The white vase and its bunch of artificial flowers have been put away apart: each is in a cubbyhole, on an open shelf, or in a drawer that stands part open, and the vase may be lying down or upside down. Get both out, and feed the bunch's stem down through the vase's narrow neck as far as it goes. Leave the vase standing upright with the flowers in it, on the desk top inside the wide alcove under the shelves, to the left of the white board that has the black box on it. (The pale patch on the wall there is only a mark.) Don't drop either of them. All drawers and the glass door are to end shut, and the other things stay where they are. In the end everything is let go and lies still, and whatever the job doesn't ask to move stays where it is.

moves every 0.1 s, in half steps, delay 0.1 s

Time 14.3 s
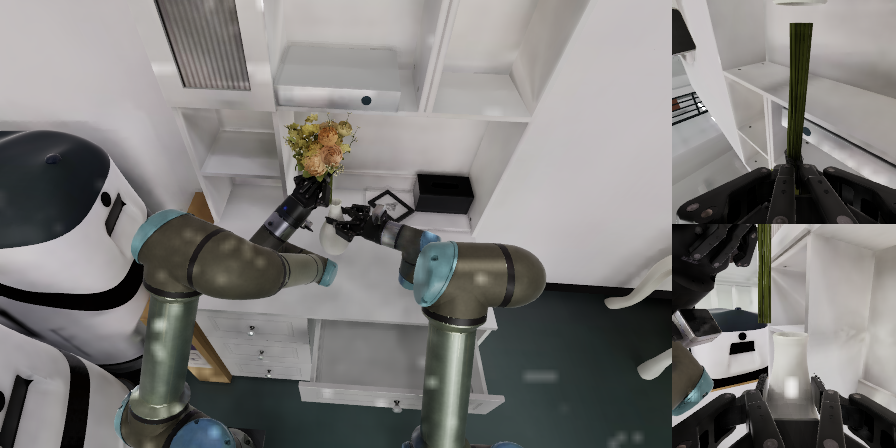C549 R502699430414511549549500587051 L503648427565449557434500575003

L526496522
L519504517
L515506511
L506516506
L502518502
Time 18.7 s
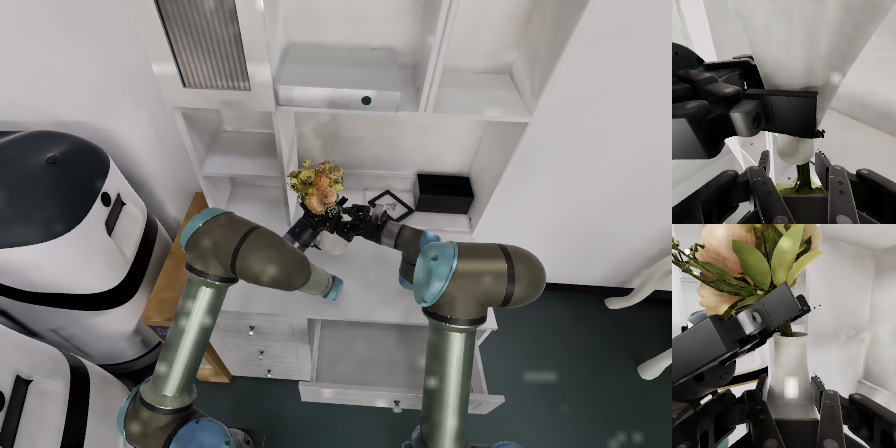C549 R502699430414511549549500587051 L507676430565449557434500575052

L498522498
L491520493
L485520489
L477520482
L474520478
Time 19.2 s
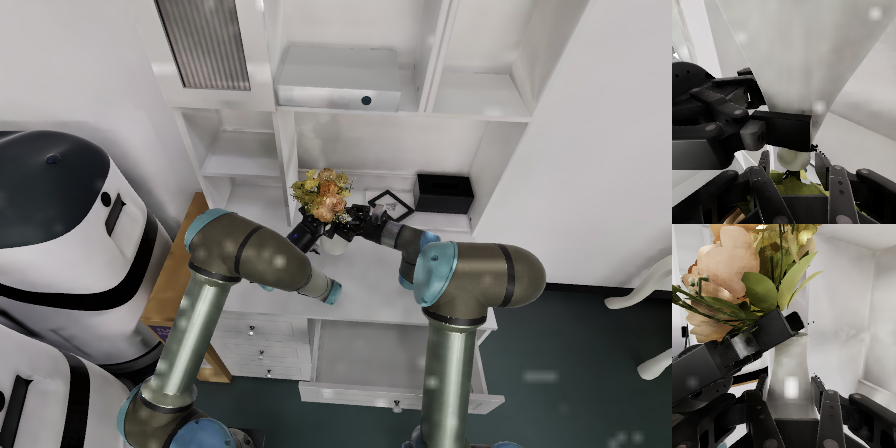C549 R502699430414511549549500587051 L505681428565449557434500575052

L462516467
L453512459
L463522450492500507460
L480532445483500513460
R501502514500504500490 L522566444464502529460
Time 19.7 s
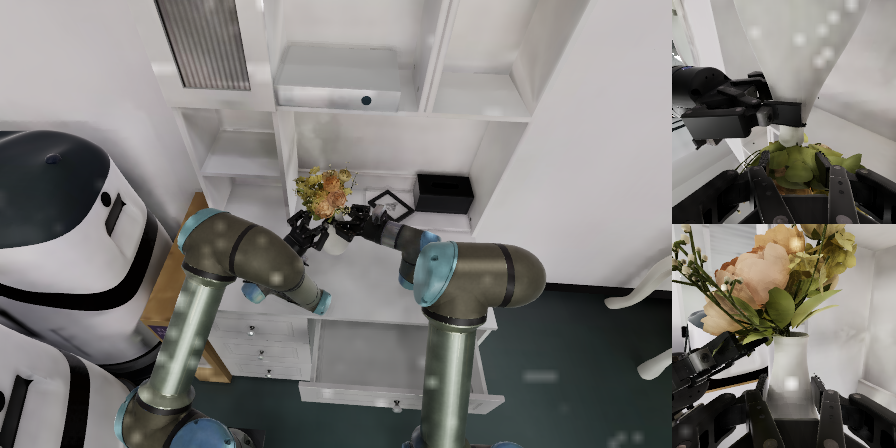C549 R502699430414511549549500587051 L498686419566454559434501575037

R502506528500508500490 L554592444451502539463
R502512558500514500490 L578620435439504548478
R501518576500520500490 L577628425437502550488
R500522592500524500490 L566632405435504550500
R500522594500526500490 L555628396437502550500
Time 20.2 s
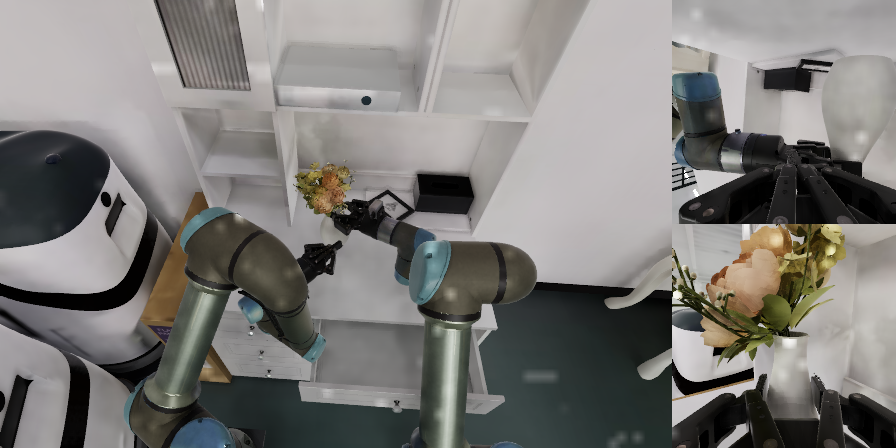C549 R502701443420511559559500581051 L512712403574509566433511573000

R501522598500526500490 L538620379439504548500
R501522598500526500490 L532612374439502548500
R501526596500524500490 L516602359439504546500
R500526594500522500490 L510594351441502546500
R500528592500520500490 L499580340441502546500
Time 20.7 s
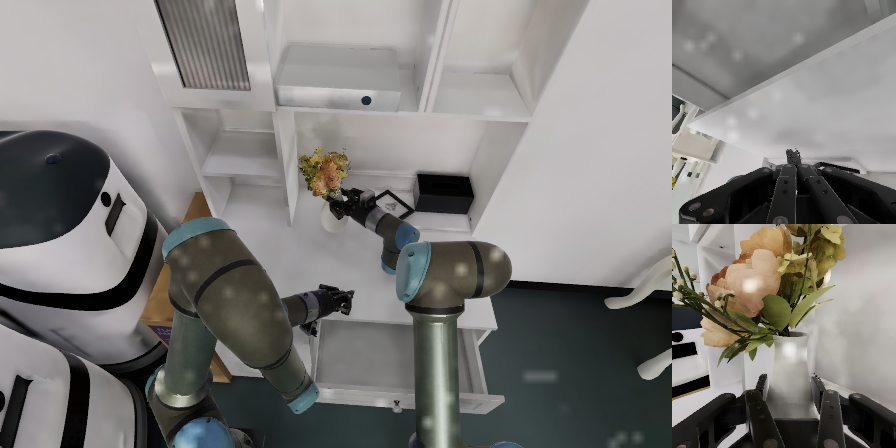C549 R502707465433511573574500568051 L518738374561564546429520568000

R500528590500518500490 L495568334441502546500
R502530586500518500490 L486550329443502546500
R502530586500518500490 L482540327443504544500
R501530578500516500490 L478524329445502542500
R501530572500512500490 L479516333447502540500
